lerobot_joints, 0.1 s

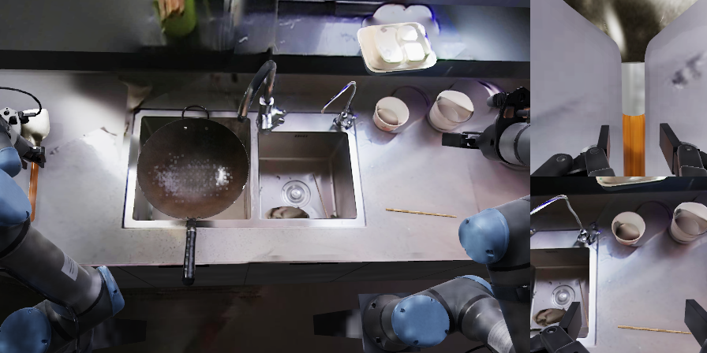R joints -73 -54 -111 -76 82 14, 379 -516 639, 50 0 -87, -1 -100 0, 87. L joints -58 -108 -120 -42 90 26, 489 601 229, 0 0 -100, 9 -100 0, 44. Camera 0 0 1396, 36 -9 -93, -4 -100 8
{"right_j1.pos": -73.1, "right_j2.pos": -54.3, "right_j3.pos": -111.4, "right_j4.pos": -75.6, "right_j5.pos": 81.8, "right_j6.pos": 14.5, "right_grip.pos": 99, "left_j1.pos": -58.0, "left_j2.pos": -108.1, "left_j3.pos": -119.8, "left_j4.pos": -41.9, "left_j5.pos": 90.0, "left_j6.pos": 26.2, "left_grip.pos": 50}

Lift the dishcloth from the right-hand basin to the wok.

{"right_j1.pos": -73.1, "right_j2.pos": -54.3, "right_j3.pos": -111.4, "right_j4.pos": -75.6, "right_j5.pos": 81.8, "right_j6.pos": 14.5, "right_grip.pos": 99, "left_j1.pos": -58.1, "left_j2.pos": -101.8, "left_j3.pos": -116.4, "left_j4.pos": -51.4, "left_j5.pos": 90.3, "left_j6.pos": 26.1, "left_grip.pos": 95}
